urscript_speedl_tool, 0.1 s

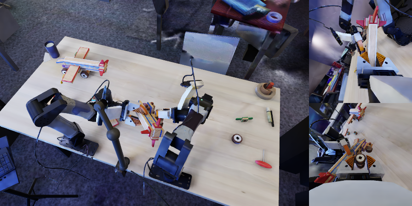R 39 842 477, -76 51 41, 65 56 51, 51. L -47 851 462, 95 4 -31, -22 77 -59, 31. Camera 1037, 0 85 53, 100 0 0

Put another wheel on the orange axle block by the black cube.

speedl(in_tool([-0.015, 0.003, 0.000, 0.00, -0.08, 0.00]), a=5) # right
rq_move(229) # right
speedl(in_tool([0.000, 0.000, 0.000, 0.00, 0.00, 0.00]), a=5) # left
rq_move(255) # left
